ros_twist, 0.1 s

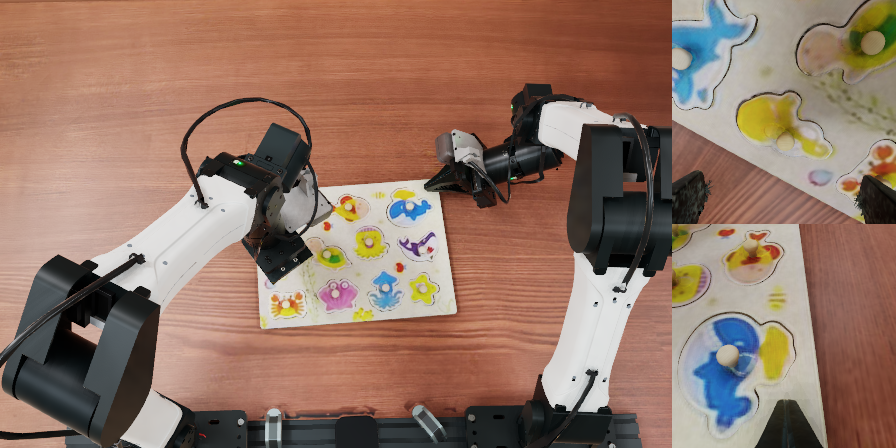R 373 -133 21, -6 83 -55, 100 2 -8, 0. L 264 115 64, 3 -3 -100, -81 -59 -1, 76. Camera 12 19 880, 33 0 -94, -2 -100 -1

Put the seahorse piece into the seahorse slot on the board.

right_twist: {linear: {x: 0.020, y: -0.020, z: 0.121}, angular: {x: -0.17, y: -0.39, z: -0.02}}
right_gripper: {position: 0.000}
left_twist: {linear: {x: -0.047, y: -0.048, z: 0.132}, angular: {x: -0.15, y: -0.19, z: 0.34}}
left_gripper: {position: 0.092}
